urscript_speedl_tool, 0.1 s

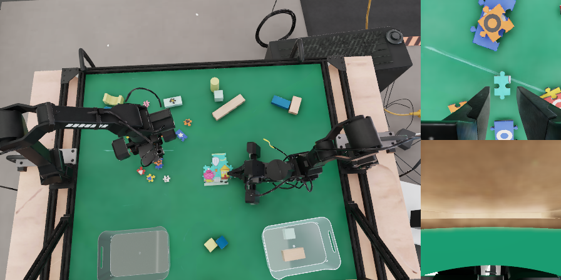R 53 961 182, -90 43 6, -7 0 -100, 0. L -210 946 272, 0 100 1, -92 0 -38, 22. Camera 971, -1 96 29, 100 1 0

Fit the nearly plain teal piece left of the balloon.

speedl(in_tool([0.000, 0.000, 0.000, 0.00, 0.00, 0.00]), a=5) # right
rq_move(255) # right
speedl(in_tool([-0.001, -0.003, 0.016, 0.02, 0.00, -0.07]), a=5) # left
rq_move(182) # left
